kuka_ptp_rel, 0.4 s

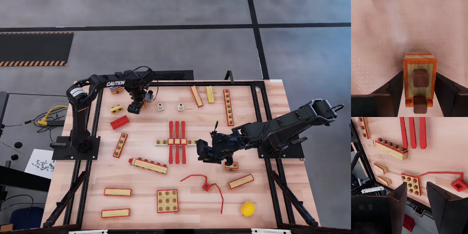R joints 16 80 58 -28 0 110, -103 -98 170, -17 61 -77, -13 -79 -60, 25. L joints 44 115 75 -49 0 58, 246 206 15, 1 0 -100, -97 25 -1, 37. Camera -301 15 1024, 42 0 -91, -1 -100 0

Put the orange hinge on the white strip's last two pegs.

R: GRIP(24.9)
L: PTP_REL {A1 -0.01, A2 0.08, A3 0.07, A4 -0.02, A5 0.00, A6 0.00}
L: GRIP(0.0)
